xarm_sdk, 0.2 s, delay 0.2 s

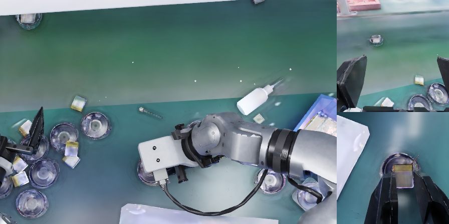R 212 -2 39, -15 59 -79, 97 23 -1, 20. L 300 215 148, 92 -25 -30, -25 -97 5, 80. Camera 101 -16 952, 22 -1 -98, -6 -100 0
right.set_servo_cartesian([212.2, -2.1, 38.7, -179.3, -37.6, 103.1])
right.set_gripper_position(211)
left.set_servo_cartesian([300.4, 215.1, 148.2, 170.7, -72.3, -5.4])
left.set_gripper_position(850)

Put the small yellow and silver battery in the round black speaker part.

right.set_servo_cartesian([209.2, 0.4, 29.6, -179.4, -37.8, 103.3])
right.set_gripper_position(140)
left.set_servo_cartesian([300.4, 215.1, 148.3, 170.7, -72.3, -5.4])
